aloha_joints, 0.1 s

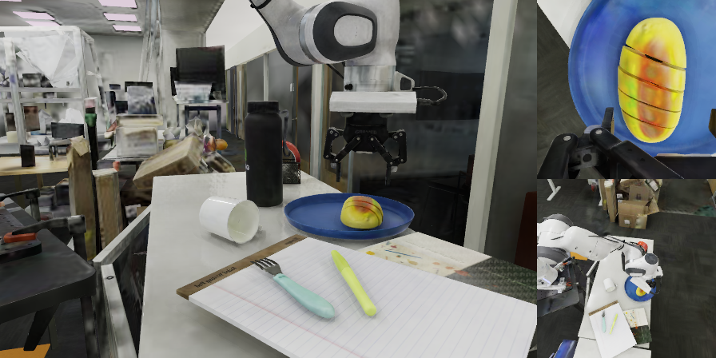R joints -38 53 15 -81 -12 134 -52, 659 -317 72, 4 3 -100, -50 87 1, 88. Camera 34 -698 238, 68 70 -22, 72 -70 0
[-0.665, 0.929, 0.262, -1.413, -0.202, 2.343, -0.916, 1.00]

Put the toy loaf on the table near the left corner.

[-0.670, 0.965, 0.266, -1.378, -0.200, 2.359, -0.947, 1.00]
